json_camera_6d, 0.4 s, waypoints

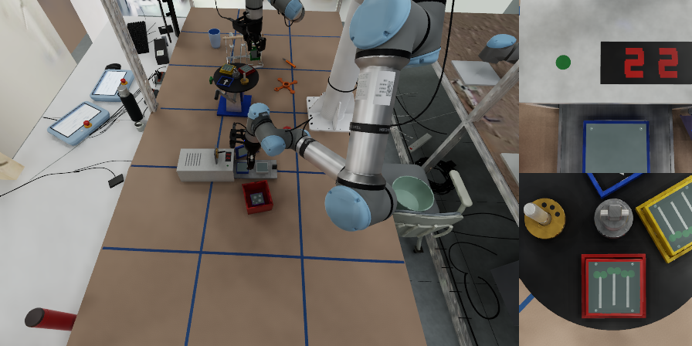R -27 -601 1318, -1 56 83, -65 -63 41, 67. L -47 -51 1204, -15 55 82, 0 -83 56, 72. Camera 1048, 1 -55 -83
{"right": {"position": [-0.027, -0.601, 1.318], "rotation": [-0.756, 0.537, -0.373, -0.654, -0.633, 0.414], "gripper": 0.067}, "left": {"position": [-0.047, -0.051, 1.204], "rotation": [-0.989, -0.080, -0.127, -0.004, -0.832, 0.555], "gripper": 0.072}}

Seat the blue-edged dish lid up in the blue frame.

{"right": {"position": [-0.027, -0.601, 1.318], "rotation": [-0.757, 0.537, -0.373, -0.654, -0.634, 0.414], "gripper": 0.067}, "left": {"position": [-0.078, -0.035, 1.226], "rotation": [-0.989, -0.079, -0.128, -0.006, -0.831, 0.557], "gripper": 0.072}}
